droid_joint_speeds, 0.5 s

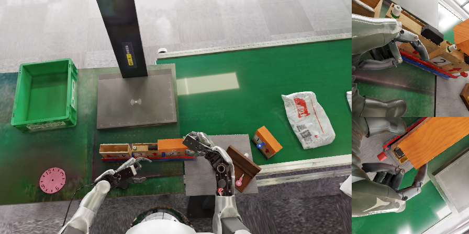R joints -26 11 -1 -91 39 41 15, 463 -90 193, -2 77 -64, 100 4 2, 45, tips 23 108 121, 23 162 124, 2 108 56, -15 114 66, -36 110 60. L joints -20 17 -31 -76 -4 -23 -17, 358 107 130, -28 -89 -37, -94 33 -9, 68, tips 22 -102 129, 23 -182 126, 2 -109 60, -15 -115 69, -37 -114 64. Camera 73 -34 1300, 43 -1 -90, -3 -100 -1

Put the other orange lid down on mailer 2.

[-0.03, 0.03, -0.08, -0.04, 0.16, 0.08, 0.07, 1.00, 0.000, 0.000, 0.000, 0.000, 0.000, 0.000, 0.000, 0.000, 0.000, 0.000, 0.000, 0.000, 0.000, 0.000, 0.000, 0.00, 0.00, 0.00, 0.00, 0.00, 0.00, 0.00, 0.22, 0.000, 0.000, 0.000, 0.000, 0.000, 0.000, 0.000, 0.000, 0.000, 0.000, 0.000, 0.000, 0.000, 0.000, 0.000]
